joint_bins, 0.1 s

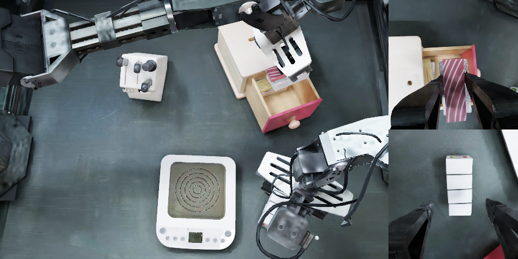R joints 12 -4 32 9 54 -54, -95 -153 87, -15 9 -98, 47 88 0, 58. L joints 14 39 -45 -5 63 -9, 135 -160 184, 5 -54 -84, -92 -34 17, 24. Camera -209 11 777, 34 1 -94, 1 -100 -1

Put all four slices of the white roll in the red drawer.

129 128 129 128 127 129 244 128 130 126 128 127 128 0
